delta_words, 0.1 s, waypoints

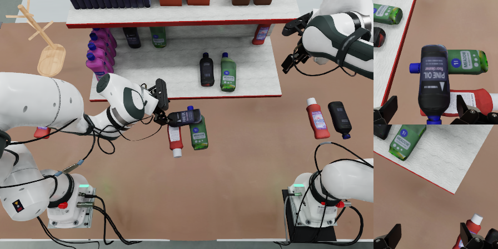R 415 733 526, 1 100 0, 86 0 51, 88. L -78 898 412, 54 84 10, 14 3 -99, 88. Camera 1044, 0 93 36, 100 0 0

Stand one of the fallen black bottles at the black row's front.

R away 1 tipaway 0 close 1 L right 18 down 23 near 2 cw 1 open 1
